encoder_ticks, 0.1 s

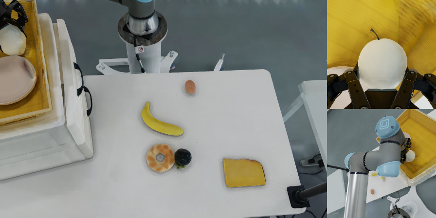R joints 91 -95 -81 -94 90 108, 528 -128 382, 1 0 -100, -95 30 -1, 69. Camera 830 466 999, -42 -17 -89, -42 91 3
3079,970,1125,976,3067,3279,69

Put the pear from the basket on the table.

3080,969,1134,968,3067,3279,29
